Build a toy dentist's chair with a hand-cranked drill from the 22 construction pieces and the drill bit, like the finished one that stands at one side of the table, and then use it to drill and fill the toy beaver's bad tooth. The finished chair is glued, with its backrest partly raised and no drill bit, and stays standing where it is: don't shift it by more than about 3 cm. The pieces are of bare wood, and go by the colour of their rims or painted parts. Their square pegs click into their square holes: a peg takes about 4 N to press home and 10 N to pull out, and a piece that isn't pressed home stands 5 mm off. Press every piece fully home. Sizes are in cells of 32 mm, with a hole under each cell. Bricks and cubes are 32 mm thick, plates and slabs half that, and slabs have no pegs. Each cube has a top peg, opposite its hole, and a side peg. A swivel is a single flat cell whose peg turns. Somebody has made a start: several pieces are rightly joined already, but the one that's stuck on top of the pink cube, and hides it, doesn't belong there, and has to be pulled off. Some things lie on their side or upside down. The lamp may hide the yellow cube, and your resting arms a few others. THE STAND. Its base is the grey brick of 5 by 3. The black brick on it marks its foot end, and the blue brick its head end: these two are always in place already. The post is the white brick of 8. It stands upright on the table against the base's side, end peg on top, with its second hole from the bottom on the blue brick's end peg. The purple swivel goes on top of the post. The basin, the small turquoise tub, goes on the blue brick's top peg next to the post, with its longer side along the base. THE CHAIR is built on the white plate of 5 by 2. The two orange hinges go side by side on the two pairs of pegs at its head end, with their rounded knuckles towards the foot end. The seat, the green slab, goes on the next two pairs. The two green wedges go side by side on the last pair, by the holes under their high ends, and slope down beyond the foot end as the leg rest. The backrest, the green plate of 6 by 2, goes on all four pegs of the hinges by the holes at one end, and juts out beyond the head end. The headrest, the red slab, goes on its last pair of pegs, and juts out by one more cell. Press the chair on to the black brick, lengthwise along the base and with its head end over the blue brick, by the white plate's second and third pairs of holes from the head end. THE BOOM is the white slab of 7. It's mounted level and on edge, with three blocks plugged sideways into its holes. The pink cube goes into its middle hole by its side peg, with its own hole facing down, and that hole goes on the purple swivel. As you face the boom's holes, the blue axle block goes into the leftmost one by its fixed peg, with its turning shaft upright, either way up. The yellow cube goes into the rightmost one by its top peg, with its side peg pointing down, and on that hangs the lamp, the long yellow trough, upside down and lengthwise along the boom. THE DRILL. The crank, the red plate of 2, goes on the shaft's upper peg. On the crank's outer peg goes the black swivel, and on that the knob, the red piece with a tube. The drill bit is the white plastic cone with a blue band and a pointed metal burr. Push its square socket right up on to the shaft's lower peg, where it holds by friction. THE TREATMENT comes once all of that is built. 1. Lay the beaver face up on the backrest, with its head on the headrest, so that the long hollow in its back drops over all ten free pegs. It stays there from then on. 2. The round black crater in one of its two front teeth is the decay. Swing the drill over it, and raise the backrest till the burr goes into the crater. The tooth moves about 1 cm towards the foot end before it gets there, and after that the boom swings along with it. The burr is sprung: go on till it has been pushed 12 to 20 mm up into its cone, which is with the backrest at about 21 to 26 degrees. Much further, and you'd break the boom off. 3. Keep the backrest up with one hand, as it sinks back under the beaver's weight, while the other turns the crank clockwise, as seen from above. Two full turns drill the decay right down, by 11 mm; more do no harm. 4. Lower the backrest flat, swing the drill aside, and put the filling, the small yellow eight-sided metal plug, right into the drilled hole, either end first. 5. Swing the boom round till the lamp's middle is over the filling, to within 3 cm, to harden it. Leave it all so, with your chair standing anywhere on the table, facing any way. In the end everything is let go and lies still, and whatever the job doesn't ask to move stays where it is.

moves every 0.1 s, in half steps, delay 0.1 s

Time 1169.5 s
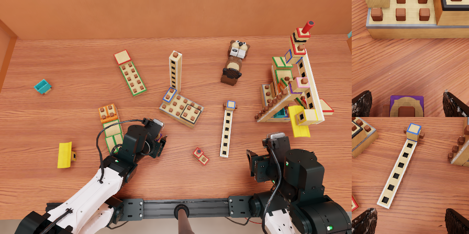C570 R563657281488573567598500518059 L484688304538570560585498448069

L497510493
L499508496
L499506496
L499506496
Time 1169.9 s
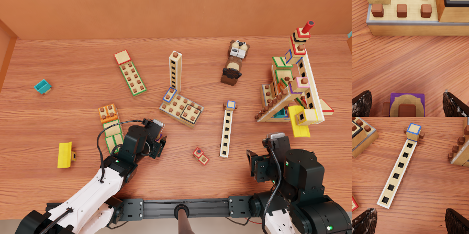C570 R563657281488573567598500518059 L484689304538571560586498449069

L499506496
L499506496
L499506496
L499506496
L499506496
L499506496
L500502498
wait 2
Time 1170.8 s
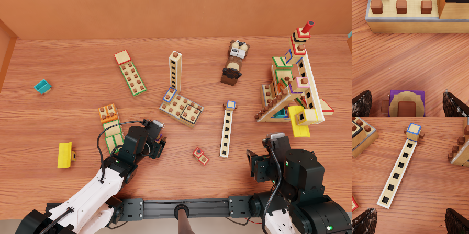C570 R563657281488573567598500518059 L484690303537571559586498449069

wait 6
L500500500502500500460
L500500500502500500460
L500500500500500500460
L498502498500500500469
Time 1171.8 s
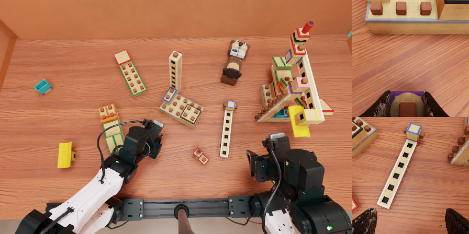C570 R563657281488573567598500518059 L484690303537571560586498449031

L498502498500500500470
L498502498500500500470
L498502498500500500470
hold
hold
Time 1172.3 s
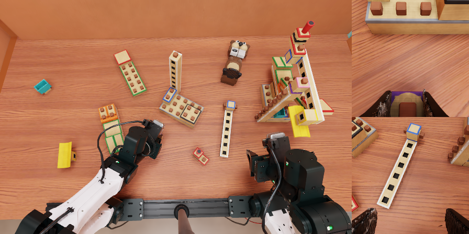C570 R563657281488573567598500518059 L484690303537571560586498449030

hold
hold
R493494503497502506500 L501488504502500498490
R488488508493506513500 L504474511505500497490
R477476514489510524500 L508456514507498495490
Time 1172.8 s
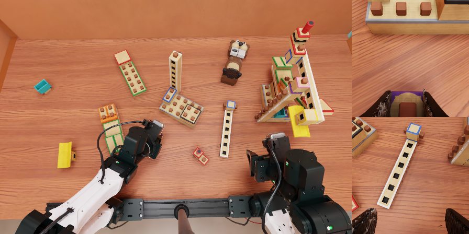C570 R563657281488574567598501517059 L484690303537571560586498449030

R464460520487514534500 L510438520509496494490
R457448524486516542493 L523414541521490488490
R452448526485518546493 L535392562530484481490
R462460519489512537500 L530408555526486482490
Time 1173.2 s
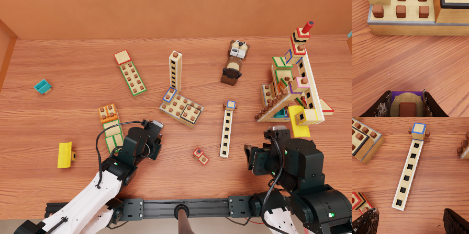C570 R560653284482577561598516509054 L485686303537569562587498450030

R462462519487514534500 L529408554526482480490
R459458523487514536500 L532402557529478475490
R463460522490512533500 L533404553527480477490
R459460521487512534500 L531402551526478472490
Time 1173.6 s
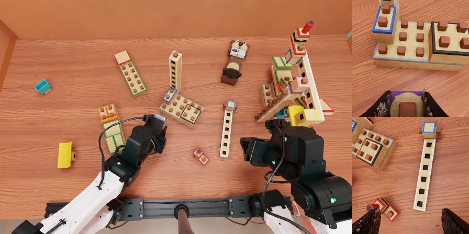C570 R555650287474578557595532498052 L489676309538558572590495456030

R456456526485514536500 L534400547526476470490
R461460523488512530500 L529412542521480473490
R457462524484512534500 L529408540522478470490
R452458528483514537500 L531402538523476464490
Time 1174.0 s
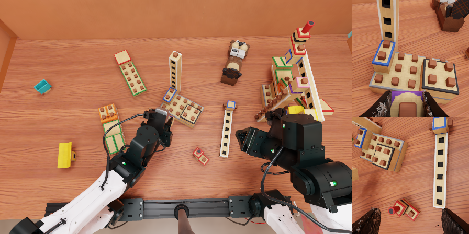C570 R551647291468579552589545487052 L494666313538545581592489463030

R447454535478516541500 L538396536525476456490
R445458534476518542500 L535398533523476451490
R444456536474520542500 L532414526519476451490
R442456538474520542500 L530424522517478450490
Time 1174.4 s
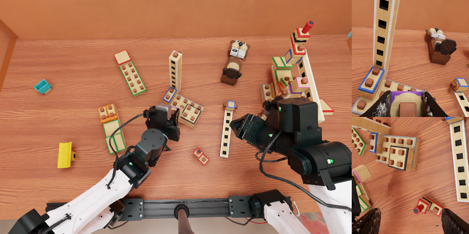C570 R545643296459579545578556472052 L500655316538527589591474469030

R442456540472520542500 L527434517515480452490
R442462540470518541500 L524440513513480452490
R442460540470518539500 L521448506511482451490
R442462538468518539500 L518454501509484451490
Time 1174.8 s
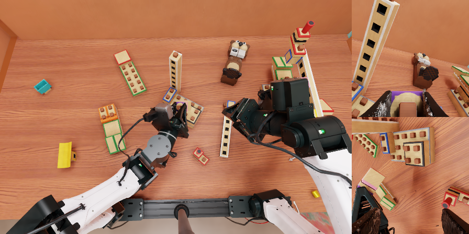C570 R538641303450578536562562452052 L505647317535510593585454473030

R442464538468518539500 L514458499507484452490
R444468538467518536500 L511466498506486456490
R454472526476512528500 L506474501504490470490
R457474522479510525500 L501482504502492480490
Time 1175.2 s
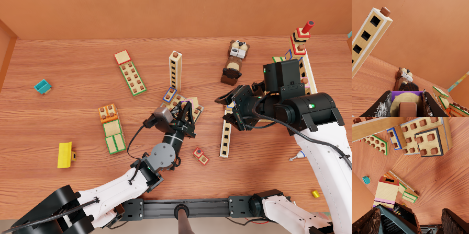C570 R532639309441576529546560435052 L508642315531497595573437474030

R459474523484508521500 L503484505501494486490
R461474525484508521500 L506484503502496488490
R468480518489504516500 L507484503502498490490
R469482514492502513500 L507486505501498492490
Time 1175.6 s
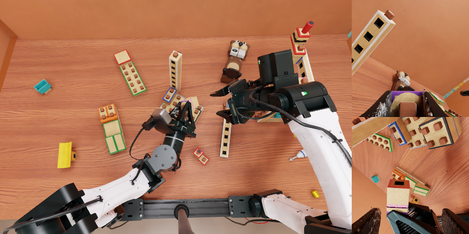C570 R529638312437573525536556425052 L508641315528495596570432477030

R469484514496500511500 L507486505
R468486516496500511500 L507486505
R471488513496500509500 L507484503
R471488511499498508500 L509484504
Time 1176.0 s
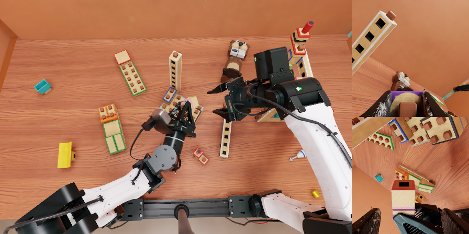C570 R526638314435572523531554422052 L507641315527495596569431477030

R472488509501496506500 L509484504
R476488508503496505500 L509484506
R480488507503496505500 L509484506
R482488507503496505500 L509484506
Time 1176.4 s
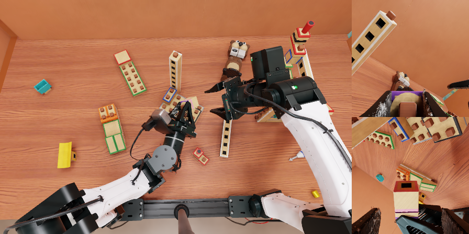C570 R525639315434571523530553421052 L507641315527495596569431477030

R483488505503496505500 L509484506
R483488505503496505500 L509484506
R485488503504496503500 L507484505
R485490503502494502500 L507484503
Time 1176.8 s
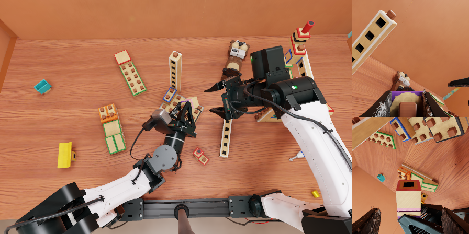C570 R525638315434571523529553421052 L508641315527495596569431477030

R485490503504494503500 L506486503
R485488503504494503500 L504488503
R486488501504494503500 L504488503
R484488501504494503500 L504490503
R485488503504494503500 L504488503
R485488503504494503500 L504490503
R485488503504494503500 L504490503
R486488501504494503500 L504490503
R485488503504494503500 L504488503
R487488502504496503500 L504488503
R487488502 L504490503
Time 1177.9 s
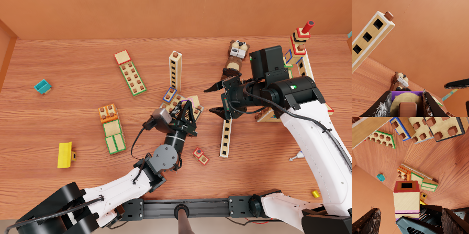C570 R524639315433571523530553421052 L508640316527495596568431477030

R489488502 L502492500
R489490502 L502494500
R489488504 L502494500
R489490502 L502494500
R489490502 L502494500
R489490502 L502494500
R489488504 L502494500
R477512506499496504517 L502494500
R470530509497496506517 L502496500
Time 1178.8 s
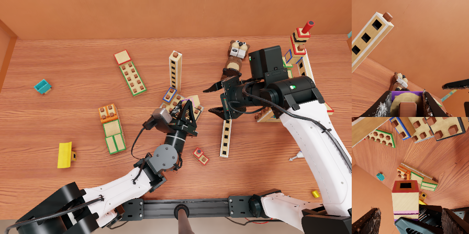C570 R523638315433571523530554421057 L508640316527494596568430477030

R471540503493498505508
R474550495487500502500
R474544497489500502500
R478538498492500500500
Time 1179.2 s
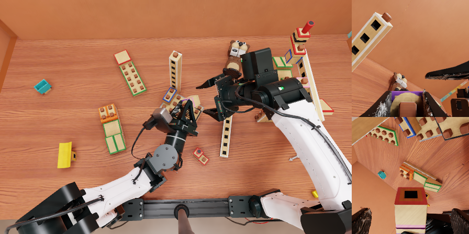C570 R519642317431568523530556423069 L508639316527494596568430477030

R482536499492500499500
R484530499494500499500
R484530501
R486530501494502497500
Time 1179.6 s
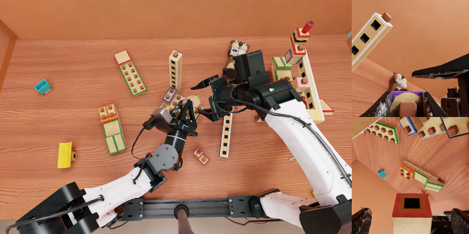C570 R515644318430567522529556423069 L508639316527494596568430477030

R490530500494502497500
R492526500495502495500
R491524502497502495500
R491522504
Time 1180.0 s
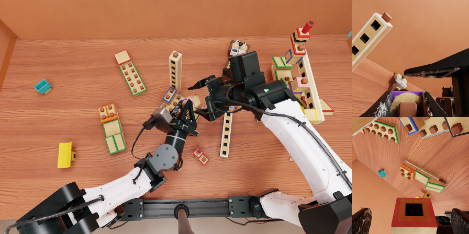C570 R513645318429567522529556423069 L508639316527494596568430477030

R495520503
R500520500
R500518500
R500518500
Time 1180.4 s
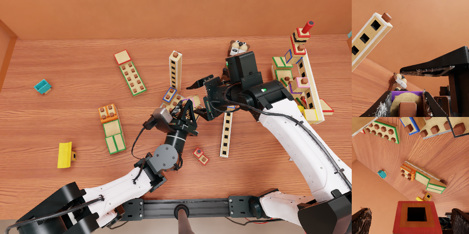C570 R512646319430567522529556423069 L508639316527494596568430477030

R500518500
R500516500
R500518500
R500516498
R500514498
R500514498
R500514498
R500514498
R500514498
R502514498
R500512498
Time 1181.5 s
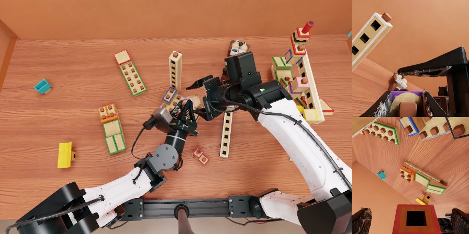C570 R512647319430568522529556422069 L508639316527494596568430477030

R500508498
R500504498
R500504498
R500504498
R500504498
R502504498
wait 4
R502498500
R504494501
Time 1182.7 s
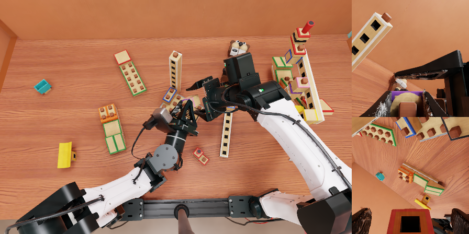C570 R512648319431569522530555422069 L508639316527494596568430477030

R504494501
R504494501
R504494503
R502494502
R501492504
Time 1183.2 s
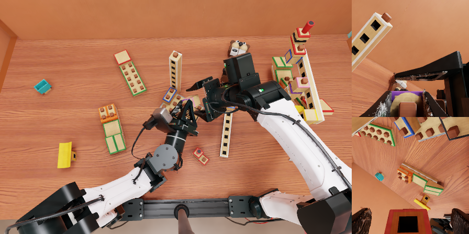C570 R512648319431569521530554421069 L508639316527494596568430477030

R501494504
R501492504
R501492504
R501492504
R501492504
R501492504
R501492504
R501492504
R501492504
R501492504
R499492504
R499492504
R499492504
R499492504
R499492504
R499492504
R499494504
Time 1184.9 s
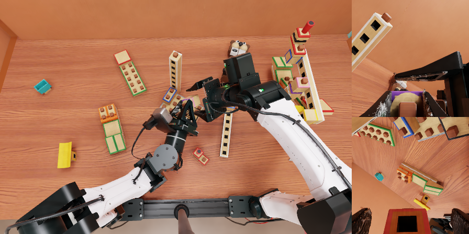C570 R512648318431569521530554421069 L508639316527494596568430477030

R500496502
hold
hold
R500498500502500500460
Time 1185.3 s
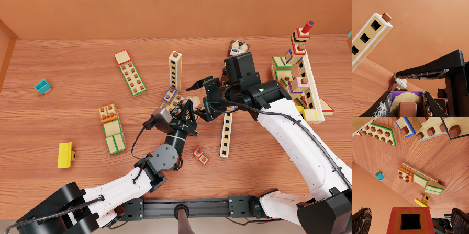C570 R512647319431569521530554422069 L508639316527494596568430477030

R500498500502500500460
R500498500502500500460
R500498500500500500469
R500500500500500500470
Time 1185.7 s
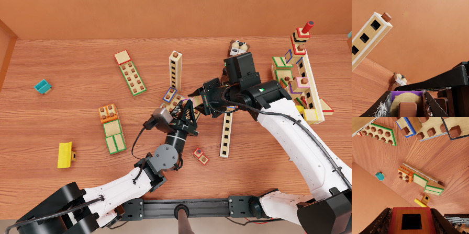C570 R512647319431569522530555422031 L509639316527494596568430477030

R500498500500500500470
R500498500500500500470
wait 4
R511508508503504496490 L496492499502500498490
R523518517504506491490 L494486499503498494490
R531528520500512488490 L488476500504494489490
R538536525497516485490 L482466501507492485490
R549544532495522483490 L473462501507488485490
R557550535494526478490 L469462502507486485490
R560554536494528477490 L467460504509484485490
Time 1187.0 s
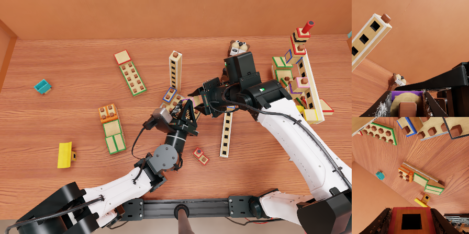C570 R512647319430568521530555422031 L508639316527493596567430476030

R568558541495530473490 L465460504508482487490
R571560544497532471490 L463462503508482487490
R577564545498532467490 L460464505508480489490
R579566547498532467490 L458462504507480487490
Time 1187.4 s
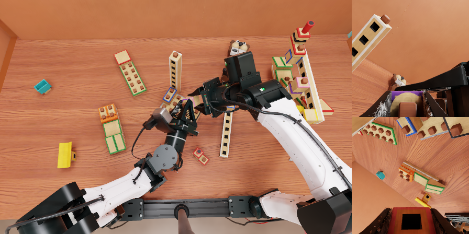C570 R512647319430568521529555422031 L508639316527493596568430476030

R582566550501532464490 L461462503507482487490
R584568552503530462490 L463460501507482485490
R580566550503528464490 L465458500507484483490
R549548523500516478490 L476462500507492483490
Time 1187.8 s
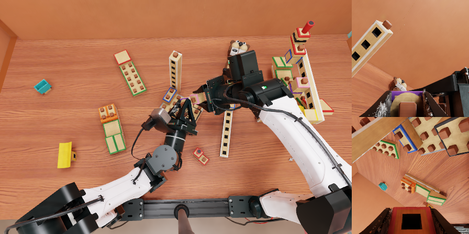C570 R519650324438573528527554420031 L506636316523491597567429478030

R518526499498504489490 L488478500504496489490
R509520494497502495490 L492486500501498492490
R507520493 L492490500501500494490
R505520493 L494490501501500494490
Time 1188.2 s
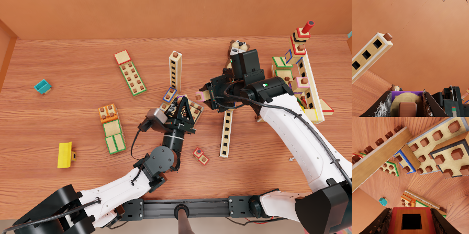C570 R522653327444577531527553419031 L505634316519488597565427478030

R506520491 L494490499501500494490
R506518491 L496490499501500494490
R506518491 L494490501501500494490
R504518491 L494490501501500494490
R504520491 L494490501501500494490
R506520491 L494490499501500494490
R505518493 L494490499501500494490
R506518491 L496490499501500494490
R506518491 L496492499
R506520491 L496492499
R504518491 L496492499
R504518491 L496492499
R506518491 L494492501
R506518491 L494492501
R506518491 L496492501
R506520491 L496492499
R506518491 L496492499
R504518491 L496492499
R504520491 L496492499
R506520491 L496492501
R506518491 L496492501
R505510493503494494490 L499478504
R503502494509490494490 L503466507505502497490
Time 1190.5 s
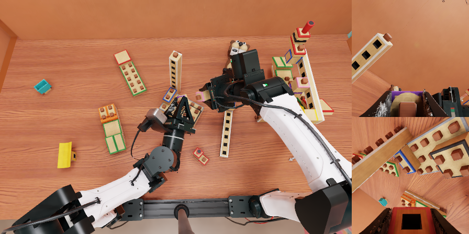C570 R522653327444577532527553420031 L505634316519488597564427478030

R509506494515480486490 L512462521502504509490
R514512490518472479490 L522468537498504524490
R518516489521466473490 L528468548495508536490
R520516493524462472490 L529462550494512542490
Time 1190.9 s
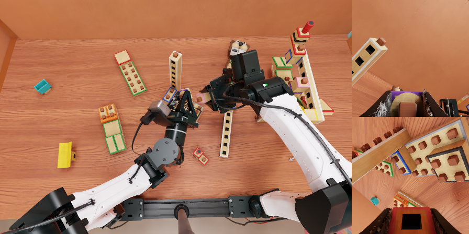C570 R523654326446578530538555426031 L507630320520492598570431480030

R520516493526458472490 L526462548493514546490
R519516495526456470490 L524460545493516546490
R519516495524456470490 L517458542494518544490
R521516496524456470490 L511458539492520545490
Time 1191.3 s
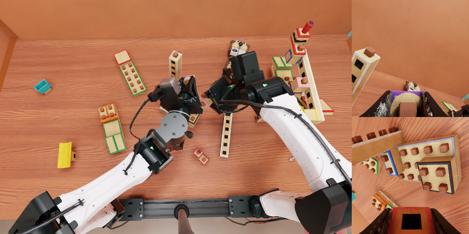C570 R526656324451582528559555441031 L510626329524506597584449482030

R521516498522454471490 L504462533490522545490
R521516498522454471490 L500460531488522543490
R521516498520454471490 L502466535486524542490
R523516498520454471490 L507472540484526540490
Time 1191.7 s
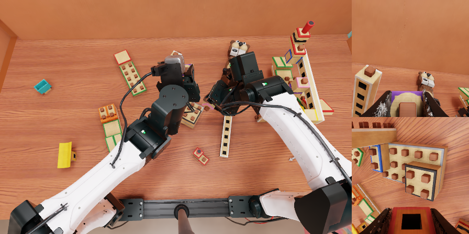C570 R528658322456586525577551462031 L508620334527522594593468480030

R523516498520452471490 L511490551482528539490
R523516496517452473490 L516502556478530539490
R523516496517452473490 L512512557477532538490
R523516496515452472490 L508514554475534536490
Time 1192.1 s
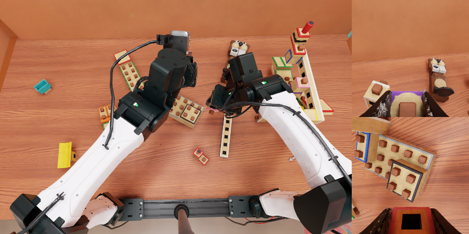C570 R531660321462590522590542485031 L507617342530540586595486474030

R525516497515452474490 L499520549474534532490
R525518497513450474490 L493524546471536527490
R525522497513450476490 L491532535472534521490
R525526497513450476490 L493534529477532516490
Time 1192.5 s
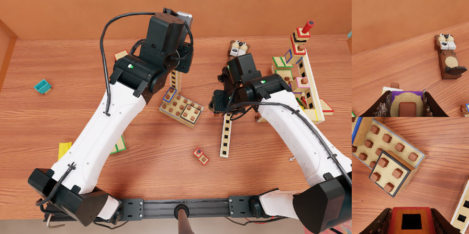C570 R534662319468593519595531510031 L504621350531561573593497463030

R525528495511450476490 L499536516484526509490
R527534489507450475490 L504536509491520504490
R529540485503450474490 L506530503494514501490
R530542483503448474490 L504528501494508501490
